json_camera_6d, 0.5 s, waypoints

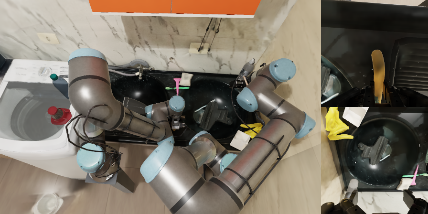R 397 -96 864, 2 7 100, -100 -6 2, 87. L 80 88 1115, 0 34 94, -100 -1 0, 19. Camera 1039, 1 -51 -86
{"right": {"position": [0.397, -0.096, 0.864], "rotation": [-0.059, 0.996, -0.070, -0.998, -0.057, 0.023], "gripper": 0.087}, "left": {"position": [0.080, 0.088, 1.115], "rotation": [-0.011, 0.939, -0.344, -1.000, -0.010, 0.005], "gripper": 0.019}}

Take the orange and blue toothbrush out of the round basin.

{"right": {"position": [0.397, -0.096, 0.864], "rotation": [-0.059, 0.996, -0.070, -0.998, -0.058, 0.023], "gripper": 0.087}, "left": {"position": [0.079, 0.094, 1.124], "rotation": [-0.011, 0.938, -0.345, -1.000, -0.011, 0.002], "gripper": 0.000}}
